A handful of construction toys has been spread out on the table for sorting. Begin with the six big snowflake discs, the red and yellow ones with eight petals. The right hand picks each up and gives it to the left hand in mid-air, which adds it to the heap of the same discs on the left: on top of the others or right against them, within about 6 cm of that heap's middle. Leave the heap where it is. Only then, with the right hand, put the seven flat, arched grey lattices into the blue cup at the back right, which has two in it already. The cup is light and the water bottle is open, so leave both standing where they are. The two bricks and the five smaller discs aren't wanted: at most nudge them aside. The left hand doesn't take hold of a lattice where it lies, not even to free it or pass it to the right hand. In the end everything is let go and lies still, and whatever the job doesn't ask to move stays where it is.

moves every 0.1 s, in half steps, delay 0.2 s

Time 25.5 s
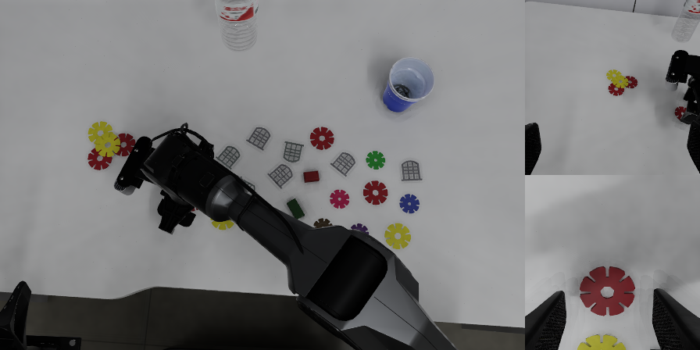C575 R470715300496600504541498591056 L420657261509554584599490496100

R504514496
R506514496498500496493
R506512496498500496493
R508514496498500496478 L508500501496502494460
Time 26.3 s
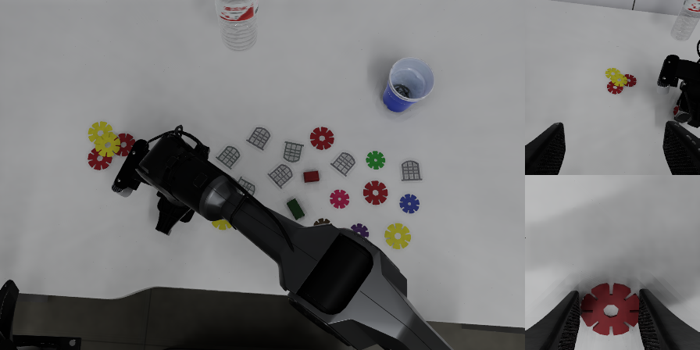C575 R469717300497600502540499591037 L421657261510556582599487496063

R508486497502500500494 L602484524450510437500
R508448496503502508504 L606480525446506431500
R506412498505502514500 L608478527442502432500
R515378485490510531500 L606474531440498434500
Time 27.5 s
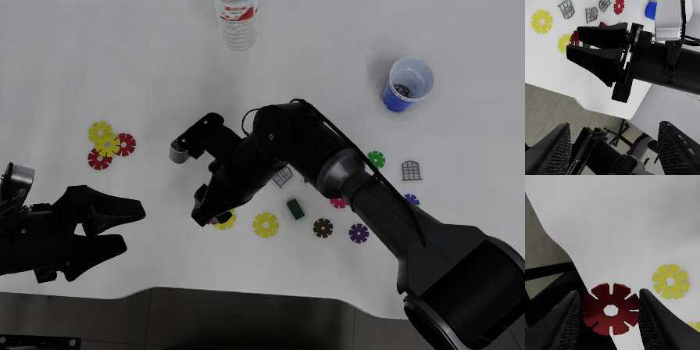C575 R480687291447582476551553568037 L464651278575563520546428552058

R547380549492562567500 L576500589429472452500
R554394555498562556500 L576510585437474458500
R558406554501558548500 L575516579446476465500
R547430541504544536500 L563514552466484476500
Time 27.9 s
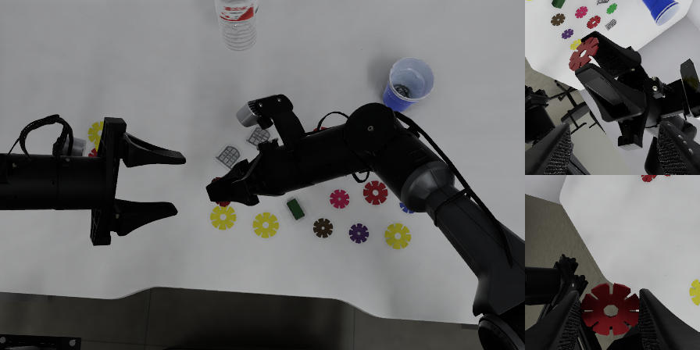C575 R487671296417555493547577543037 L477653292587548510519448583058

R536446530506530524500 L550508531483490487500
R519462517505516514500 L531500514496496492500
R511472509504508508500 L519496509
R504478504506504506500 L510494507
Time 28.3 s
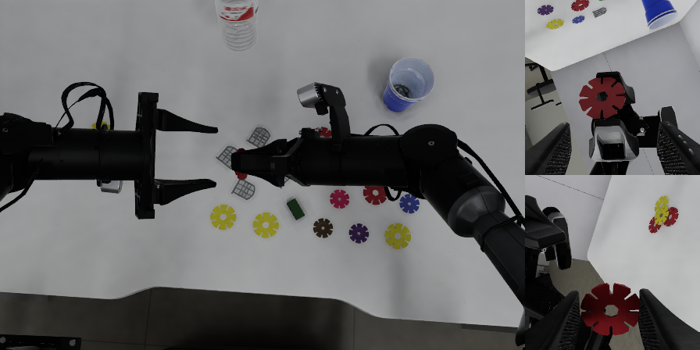C575 R494663302409540514542585531037 L485657300591540510506464593058

R504480502506502504500 L508494505
R504480502506502504500 L508492503
R504480502506500504500 L508492503
R502484502 L506494504
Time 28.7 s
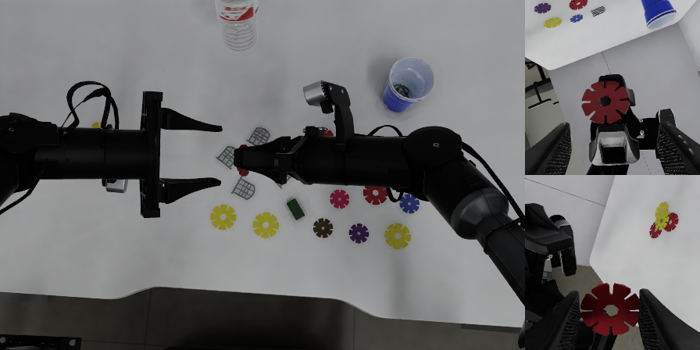C575 R495662303409538515541586530037 L486657300591539510505464593058

R502490500 L504496504
R500492498 L502498502
R500494498
R498496498
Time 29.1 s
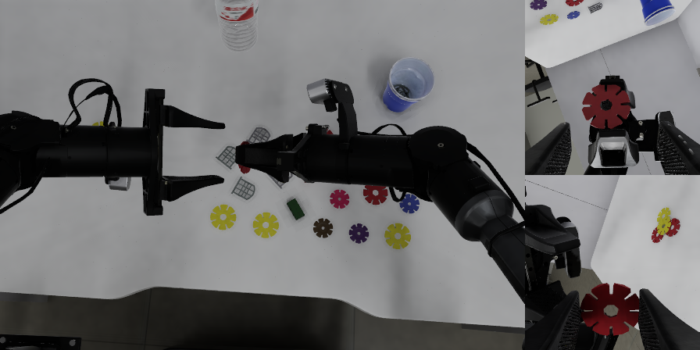C575 R495660303409537517541585532037 L487656301592538510505463593058

hold
hold
hold
hold
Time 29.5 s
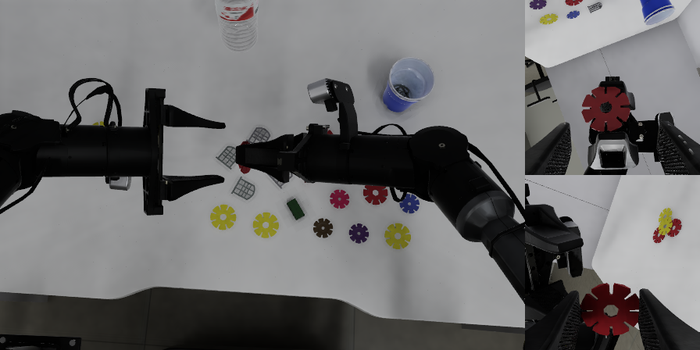C575 R495660303409537517540586532037 L487656301592538510505463593058

L504504498
L508506497
L520514499
L530524498
L536528500
L538528502
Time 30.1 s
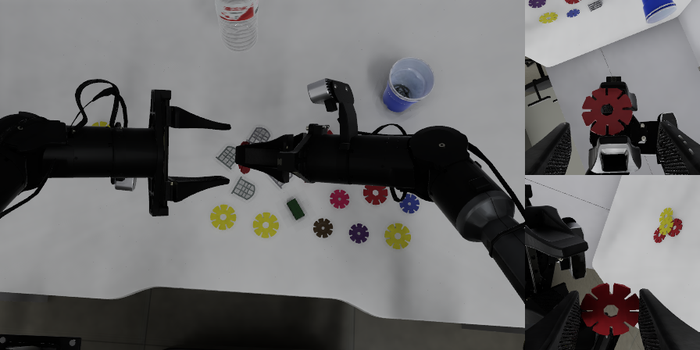C575 R495660303408537517540586532037 L490657301592538510505463593058

L528522502
L520514503
L510506503500500502475
L506502502500500500475
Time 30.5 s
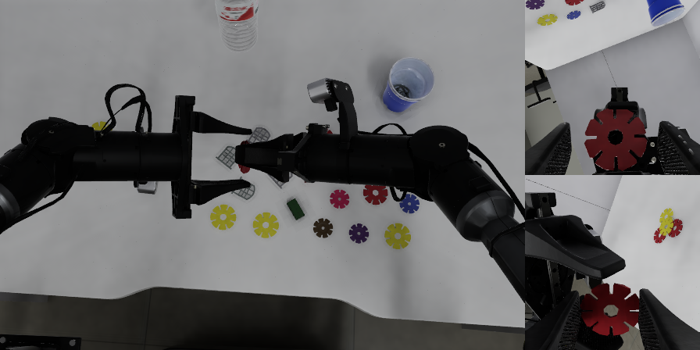C575 R495660303408537517540586533037 L495661301592538510505464593058

L502500502500500500487
L500502500500500500495
R500502500500502500519 L500502500500500500495
R502500498500500500519 L500502500500500500495
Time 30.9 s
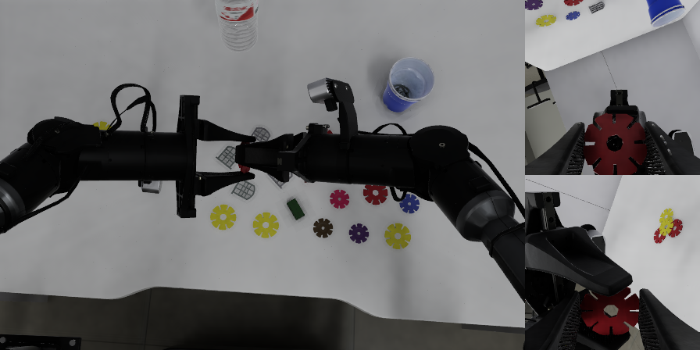C575 R495660303408537517540586533037 L496661301592538510505463593039

R512498493500498498511 L486496499500500500505
R523496489500496496500 L474490496
R508520465497478480500 L451522481495508520500
R490548444498458466500 L431554460492520539500
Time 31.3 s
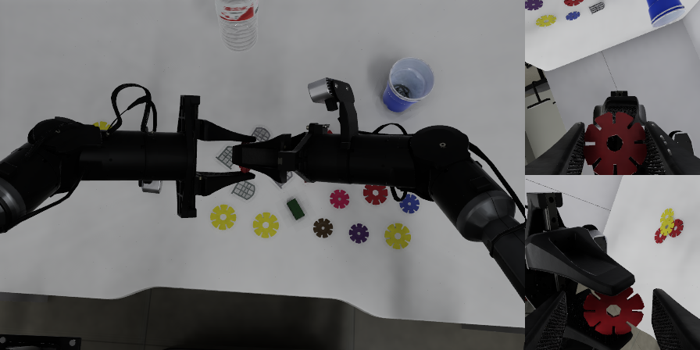C575 R496659303408536516540586533055 L496661301592538510505463593039

R472580432499442448500 L419600451488528563500
R461606424500434438500 L411626452489534577500
R466618434506436430500 L396630471493532585500
R477622447511438425500 L385630485498530590500
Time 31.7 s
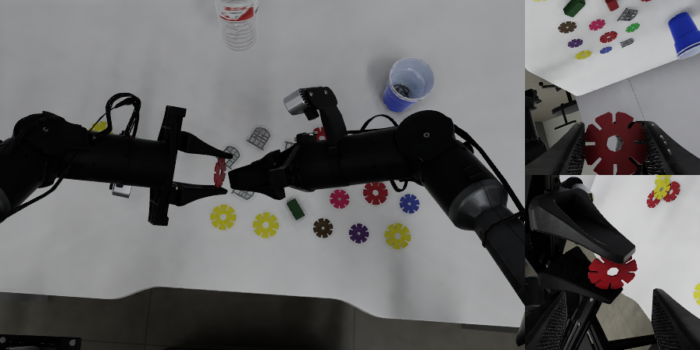C575 R493665296415553496546578543055 L486671297581558500522469593039

R488616471521444423500 L372616508508526592500
R495610488529446422500 L364602529516524593500
R493600510541452423500 L359578559526522591500
R490590527549456427500 L361558581534520588500
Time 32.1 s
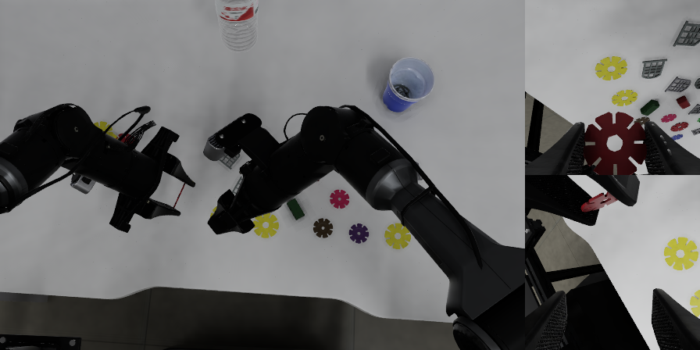C575 R487683287448582476553553566055 L469690294543589487550488586039

R482592537552466437500 L376532594539520578500
R479596543549472447500 L394514597540520568500
R488582533532484468500 L425502581533516548500
R497566522517492483500 L450496561526512534500
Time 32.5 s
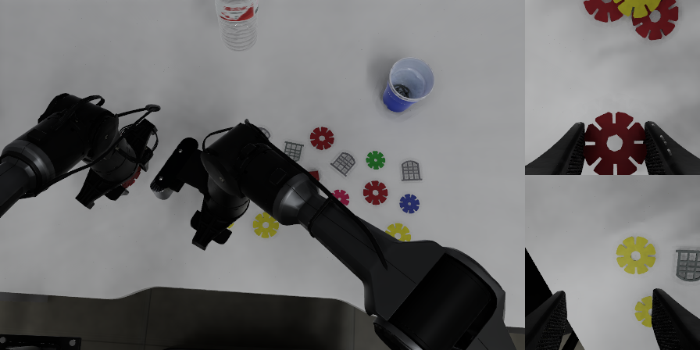C575 R483698289489599491546514588055 L449700305497600500563501578039

R499538514508498496500 L472496536515506519500
R499520512 L487496521509502509500
R499510510 L493496512504502504500
R501508510 L494498506
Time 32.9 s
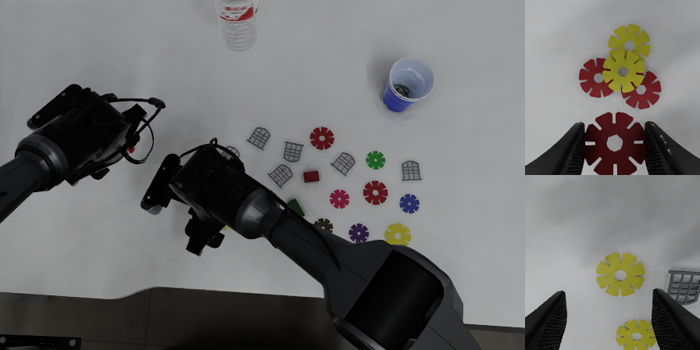C575 R482707291500600498542502591055 L442701314480597513567504574039

R501508508 L494498506
R500508506 L494498504
R502506504 L494498504
R502504500 L496498502
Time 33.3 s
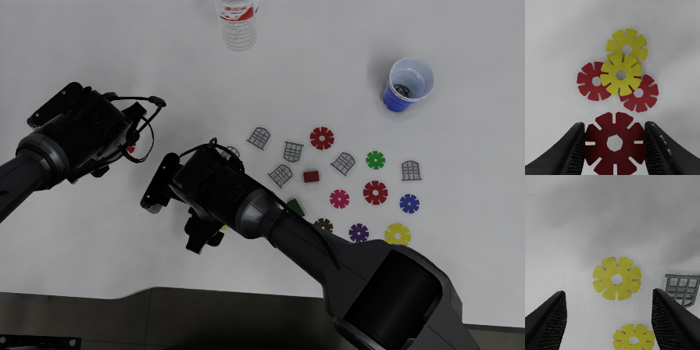C575 R482708292499600500541500591055 L441701314480597514568504574039

hold
hold
hold
R502510502 L492508504
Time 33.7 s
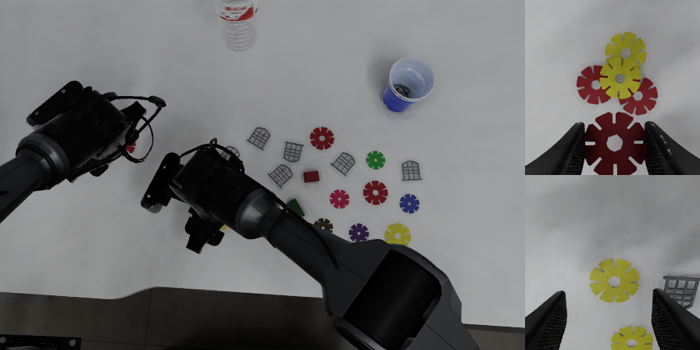C575 R482708292500600500541500591055 L441700315479597514568504573039

R504520504 L489516509
R504536506 L475540522
R506548506500502500500 L464560532498498502500
R504542506 L464570532
R502532506 L470568528
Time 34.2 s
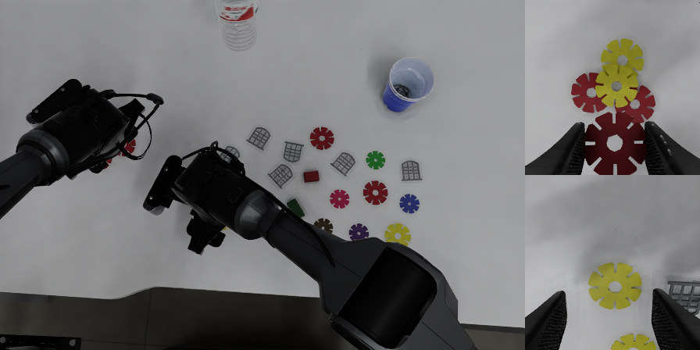C575 R482712292500600500542500591055 L439704317480597515568503574039

R500518506 L483550519
R502512506 L493534510
R502508506500502500493 L498516504500502500519
R502508506500502500493 L498508500498500500519
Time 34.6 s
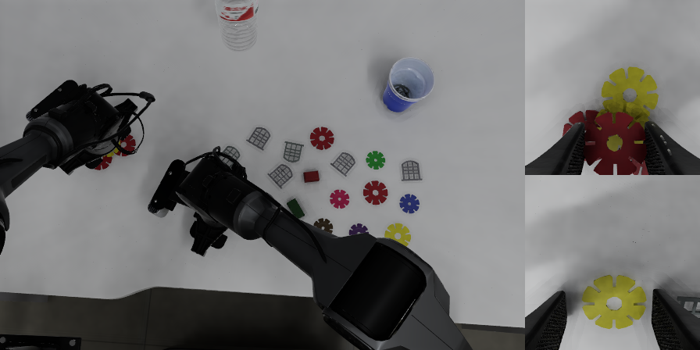C575 R483717292500600500542500591055 L435714321479597514567504574039

R502508504500500500478 L496504498498500500511
R500508502500500500482 L496504498
R500510498500500500491 L498494500
R500508498498500500493 L498484500
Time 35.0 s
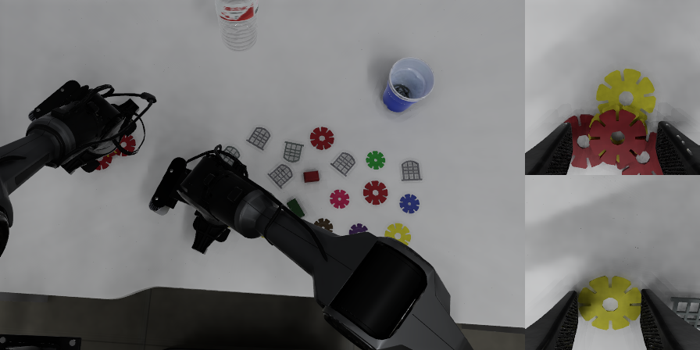C575 R483717293500600501542499591039 L435715322479597514568504573057

R500494498500500500493 L511464485493494490500
R500480498500500500493 L522446469489486483500
R500444498498502502490 L546440439480478463500
R502406496496502506490 L567444414473472450500
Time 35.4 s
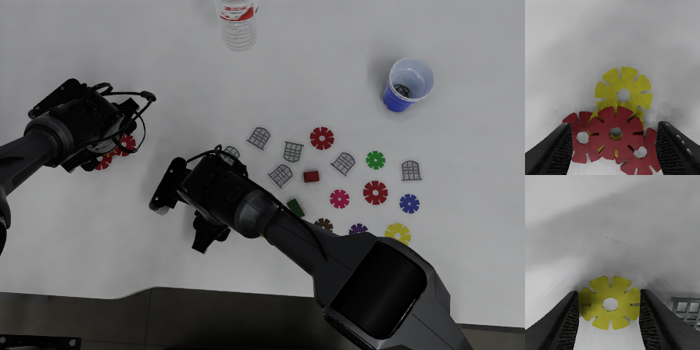C575 R483717293500600501542499591039 L436713321481597513568503573057

R505376480481510523490 L588444406468472438500
R508362463466520540490 L602444403468474432500
R507380457455528555490 L609432415471478428500
R505400456452532563490 L612420427477480425500
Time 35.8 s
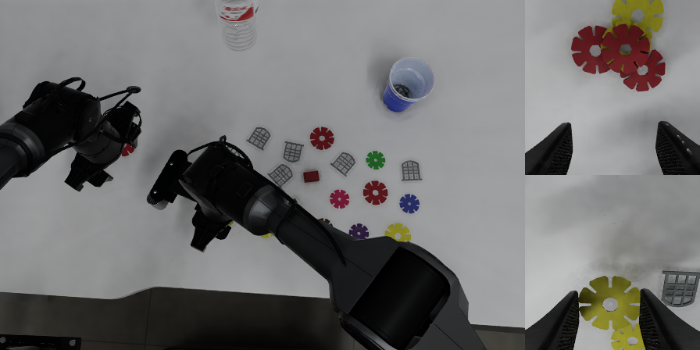C575 R484706291494600496546506589038 L446703310507600500556496583057

R498406472456536569490 L611406445483482423500
R493402488465540572490 L607394457489482423500
R493390514477546574490 L600382472495482422500
R496382532483552575490 L593374480499482424500
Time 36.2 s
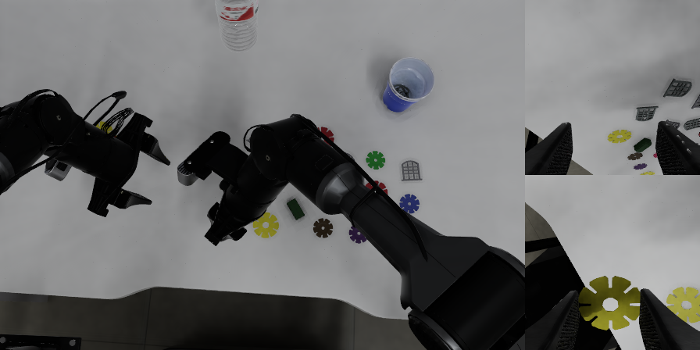C575 R486691286460588475555545571038 L463691300546589493541486590057

R509380552491558573490 L580368491505484424500
R520378565496562570490 L572362499509484425500
R533388570502558560490 L565380506510486435500
R538398570507554552490 L561398508511486445500
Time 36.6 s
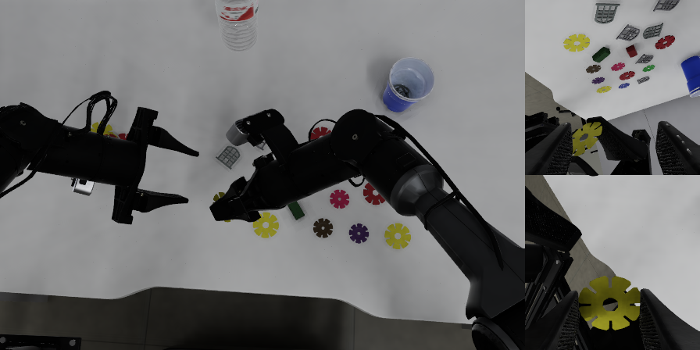C575 R488676291424563485551573546038 L477672298577563500522473594057

R533422554508540538490 L548438505508492465500
R526440538508530526490 L542470499505496480500
R513458519507516516490 L526486498501498490500
R506468508507506510490 L514494499
